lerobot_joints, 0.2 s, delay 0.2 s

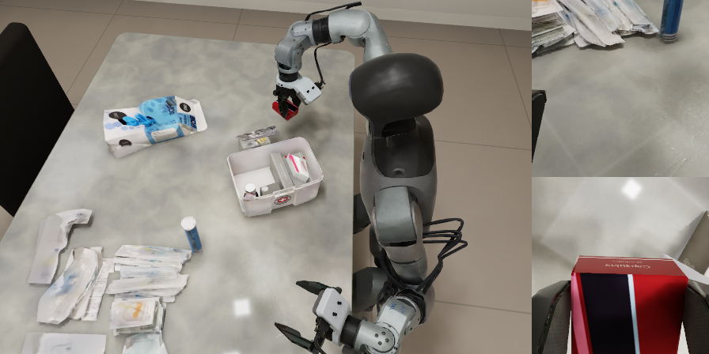R joints -118 -85 123 17 9 -58 60, 236 -245 129, -9 12 -99, 57 82 4, 42. L joints 11 19 78 -42 -22 49 -82, 158 287 172, 91 -32 -27, -33 -94 -2, 82. Camera 162 513 908, 10 -56 -82, -98 -18 0
{"right_j1.pos": -118.0, "right_j2.pos": -85.5, "right_j3.pos": 123.2, "right_j4.pos": 16.9, "right_j5.pos": 9.3, "right_j6.pos": -57.8, "right_j7.pos": 60.1, "right_grip.pos": 51, "left_j1.pos": 10.9, "left_j2.pos": 18.9, "left_j3.pos": 78.5, "left_j4.pos": -42.0, "left_j5.pos": -21.8, "left_j6.pos": 49.3, "left_j7.pos": -81.8, "left_grip.pos": 100}

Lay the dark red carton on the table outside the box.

{"right_j1.pos": -117.0, "right_j2.pos": -90.9, "right_j3.pos": 125.8, "right_j4.pos": 16.5, "right_j5.pos": 2.9, "right_j6.pos": -66.5, "right_j7.pos": 58.1, "right_grip.pos": 43, "left_j1.pos": 10.9, "left_j2.pos": 18.9, "left_j3.pos": 78.5, "left_j4.pos": -42.0, "left_j5.pos": -21.8, "left_j6.pos": 49.3, "left_j7.pos": -81.8, "left_grip.pos": 100}
